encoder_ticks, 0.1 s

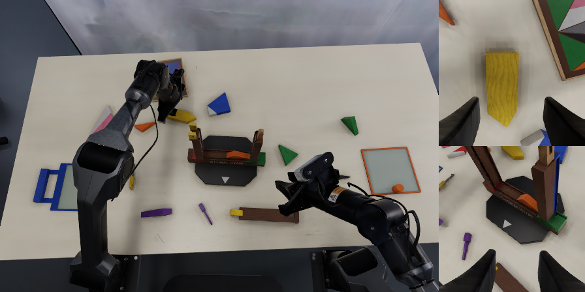R joints 20 48 -35 30 45 -22, 186 -146 230, 48 53 -70, 54 -81 -24, 33. L joints -13 132 -110 -3 63 -87, 482 141 77, 15 -4 -99, 94 -31 15, 50. Camera 7 6 907, 37 0 -93, -3 -100 -1
2276,2589,1648,2384,2556,1792,33,1902,3548,798,2013,2769,1053,50

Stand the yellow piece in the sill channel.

2234,2522,1723,2445,2515,1838,35,1902,3554,796,2016,2785,1051,51
